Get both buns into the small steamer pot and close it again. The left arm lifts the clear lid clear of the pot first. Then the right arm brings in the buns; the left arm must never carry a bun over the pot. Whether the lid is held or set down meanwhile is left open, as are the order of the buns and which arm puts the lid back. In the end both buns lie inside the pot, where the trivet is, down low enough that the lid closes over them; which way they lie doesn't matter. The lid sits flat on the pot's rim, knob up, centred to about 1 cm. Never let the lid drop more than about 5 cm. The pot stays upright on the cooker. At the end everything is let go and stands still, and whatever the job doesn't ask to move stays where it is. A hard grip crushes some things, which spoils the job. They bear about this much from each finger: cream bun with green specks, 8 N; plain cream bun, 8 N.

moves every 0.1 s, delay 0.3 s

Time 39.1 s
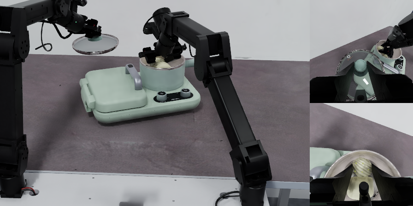C531 R502668598478581554592500538050 L451636588549557566581499441035

R500499501500500500513
R500500500500500500507
hold
R501501499
hold
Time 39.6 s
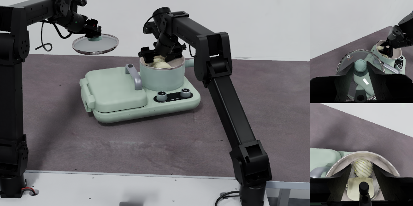C531 R502668599478581554592500538062 L451636588549557566581499441035

R500488499502500501500
R500477498504500502500
R501460498507500503500
R500451498509500504500
R500467499506500503500
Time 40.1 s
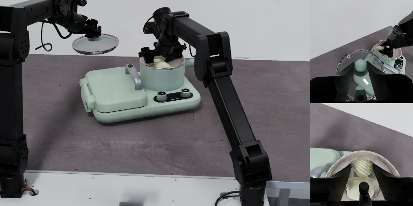C531 R502667598478581555592500538062 L451636588549557566581499441035

R500485500503500501500
hold
hold
R500502500
hold
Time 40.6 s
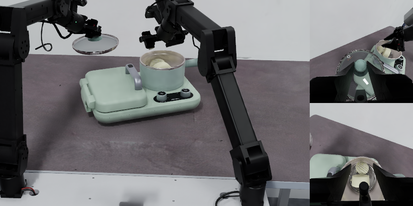C531 R502652598474574562592500538062 L451636588549557566581499441035

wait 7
R506498490498501500500
R512496480496501499500
R517491472496502499500 L508501500
R520488470496503499500 L516501500
R520489470496503499500 L520500501
R520491469495503499500 L527500503
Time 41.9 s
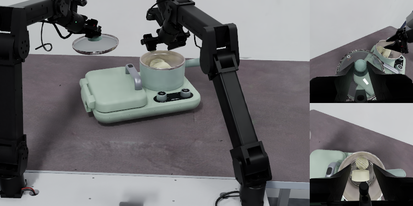C531 R504653593476578558592500538062 L452636588549557566581499441035

R521492467494503498500 L531501504
R521492468494503498500 L535502503
R521492468494502498500 L536502503
R521493467494502498500 L534501505
R521493467494502499500 L533501504
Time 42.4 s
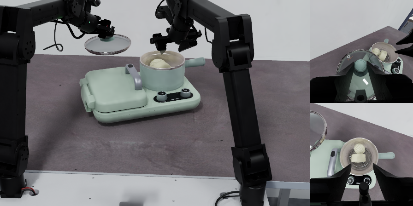C531 R513648578480583553594500535062 L464636588550557565580499440035

R521492467494503498500 L533502503
R521492466494503498500 L534502503
R520493466494503498500 L533503503
R521493466493502498500 L534504503
R521493466493502498500 L533505503
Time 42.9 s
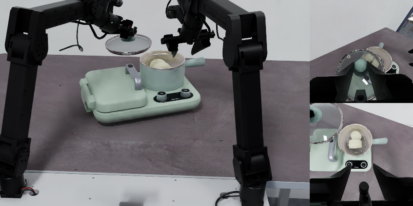C531 R523645563484588546595500532062 L481636589550557565579500439035

R519494468494502498500 L530505502
R513496478496502499500 L519505502
R511497482497501499500 L514505503
R511497482497501499500 L512504504
R510496482497501499500 L514504502
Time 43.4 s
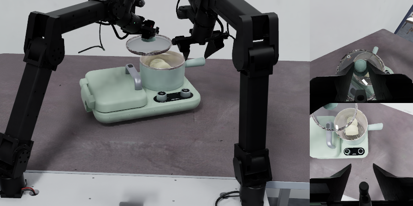C531 R531641549488592538596500529062 L497637589551557565579499439035

R509496485 L514504501
R507498488498501500500 L510504502
R507498489498501500500 L507505502
R505498490 L506505502
R505498490498501500500 L507505502
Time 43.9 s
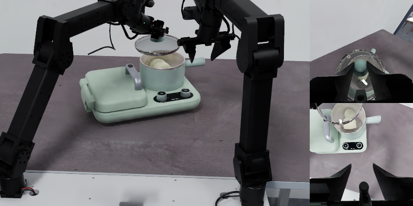C531 R535640543490593534596500528062 L504637589550557565579499439035

R505497490 L507504502
R505498491 L506504502
R503498493 L503504502
R501499496 L500505502
R500499497 L499505502
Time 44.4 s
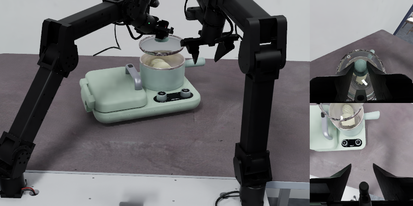C531 R537639540491594533596500527062 L507637589550557565579499439035

R500499497 L499504502
R500499497 L499504502
R500499498 L499504502
L499504502
L500503501
hold
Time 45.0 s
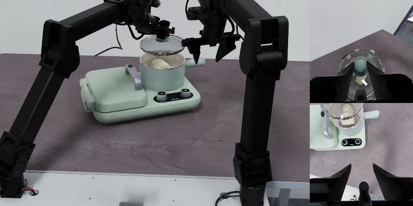C531 R538639539491594532596500527062 L508637590550557565580500440035

hold
hold
L500509498
L500516496
L500515495
L501505498
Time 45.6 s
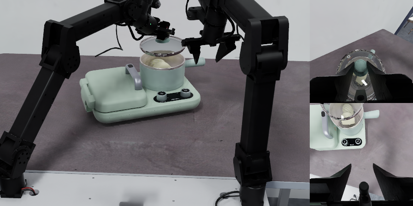C531 R538639539491594532596500527062 L508639590549558566580500440035

L500498500503500498490
L500498501502500498490
L500499500
L499500500
L499503500
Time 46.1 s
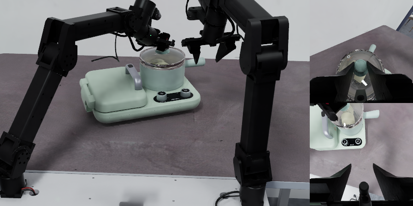C531 R538639539491594532596500527062 L508648588548559565580500440035

L499503499
L499504499
L498506498
L498506498
L498506498
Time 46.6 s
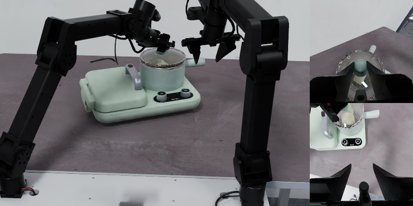C531 R538639539491594532596500527062 L508648589549557566580500440035

L498505497
L499503497
L500503497
L500502498
L500502498
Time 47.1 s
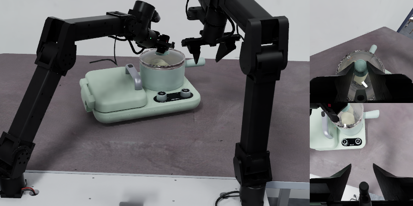C531 R538639539491594532596500527062 L508649589548557566581500441035

L500502498
L500501498
L500502498
L500502498
L500501498
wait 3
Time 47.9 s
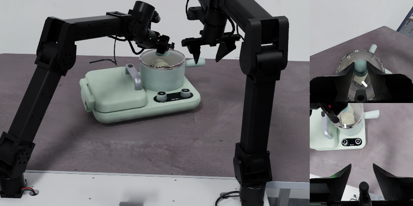C531 R538639539491594532596500527062 L508649589549557566580500440035

hold
L500501500500500500526
L500501500500500500526
L499500500500500500522
L499499502501499500505
L499499502
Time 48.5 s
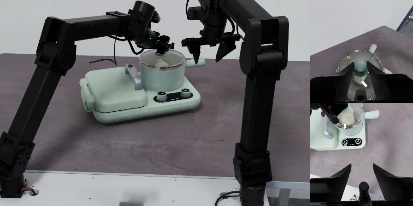C531 R538639539491594532596500527062 L508650588549558565580500440046

L499499502
L499499502
L497489498
L494481494
L488470485
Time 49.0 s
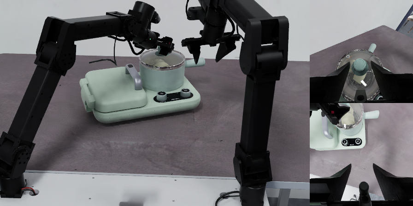C531 R538639539491594532596500527062 L508650588549558565580499440059

L483464479
L481463475
L480466473
L487483483
L495497492
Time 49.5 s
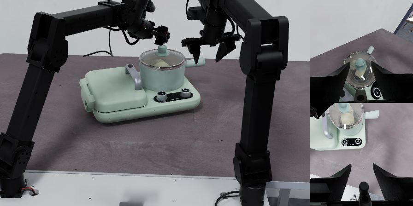C531 R538639539491594532596500527062 L503637582550556566580500440059

L499507498
L500507499
L500504500
L500504500
L500503500
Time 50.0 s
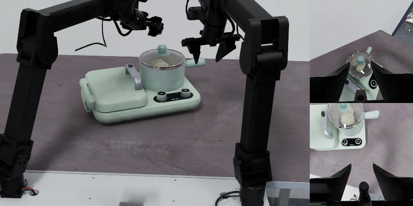C531 R538639539491594532596500527062 L499629577550556566580500440059

L500502500
hold
hold
hold
hold
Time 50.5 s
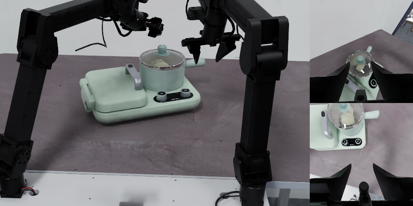C531 R538639539491594532596500527062 L499630577549557566580500440059

hold
hold
hold
hold
hold
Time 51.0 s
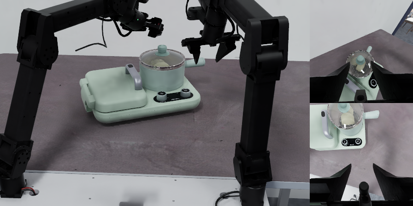C531 R538639539491594532596500527062 L499630577549557565580500440059

hold
hold
hold
hold
hold
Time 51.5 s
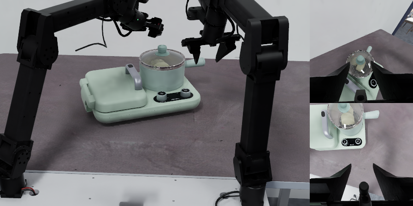C531 R538639539491594532596500527062 L499630577549557565580500440059

done
